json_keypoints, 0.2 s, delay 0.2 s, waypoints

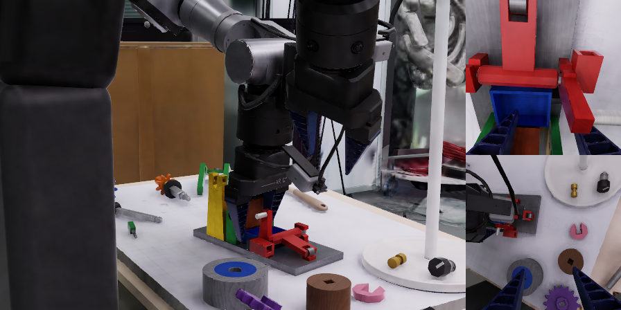R 250 -227 203, 33 42 -84, 39 -87 -28, 56. L 268 -6 37, -1 7 -100, -96 -29 -1, 58. Camera -261 -909 385, 47 86 -21, 88 -48 0
{"right": {"points": [210.0, -277.4, 304.5, 234.9, -193.7, 213.9, 264.6, -259.8, 192.5]}, "left": {"points": [269.6, -14.4, 156.8, 230.4, -17.1, 36.8, 305.5, 5.8, 37.5]}}

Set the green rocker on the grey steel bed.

{"right": {"points": [211.2, -277.2, 305.2, 235.2, -193.3, 214.5, 265.6, -259.2, 193.2]}, "left": {"points": [267.0, -15.0, 156.2, 215.3, -21.0, 36.5, 313.2, 8.2, 36.4]}}
